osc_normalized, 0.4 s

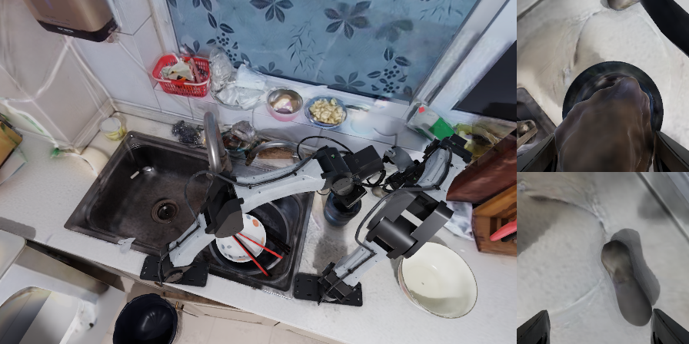R 314 -408 313, 27 16 -95, 65 -76 6, 61. L 247 -246 355, 31 -38 -87, -75 -66 1, 58. Camera -155 -16 1065, 52 3 -85, 11 -99 3

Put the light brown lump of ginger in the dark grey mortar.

[0.046, -0.174, -0.081, -0.007, 0.076, 0.226, -0.26, 0.016, -0.067, -0.055, 0.025, 0.016, -0.004, 0.65]
